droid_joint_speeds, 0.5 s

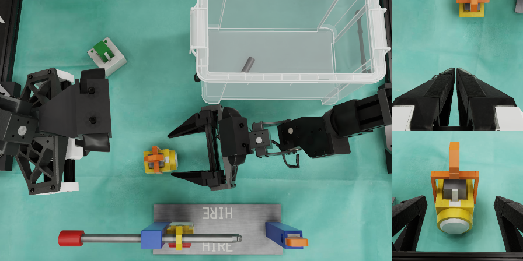R joints 7 27 38 1 -46 -1, -61 40 70, -11 95 -30, 99 12 0, 63. L joints -14 -20 30 7 62 -23, -57 161 210, 3 -31 -95, -99 -12 0, 0. Camera -132 2 687, 19 1 -98, 1 -100 -1

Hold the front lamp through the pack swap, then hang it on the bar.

[0.00, 0.00, 0.00, 0.00, 0.00, 0.00, 0.01, 0.00, 0.00, 0.00, 0.00, 0.00, 0.00, 1.00]
